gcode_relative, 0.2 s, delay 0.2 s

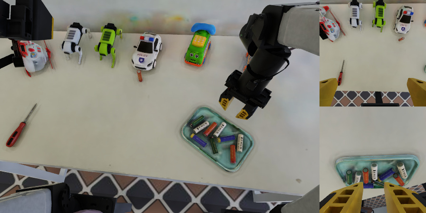R 276 -156 72, -23 16 -96, -59 -81 1, 28. L 276 274 313, 45 -1 -89, 1 -100 2, 94. Camera 36 -1 545, 44 7 -89, 9 -100 -4

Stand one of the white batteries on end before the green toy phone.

T1 G91 G1 X0.4 Y-0.4 Z0.2 A0.1 B-0.2 C0.1 S28.1
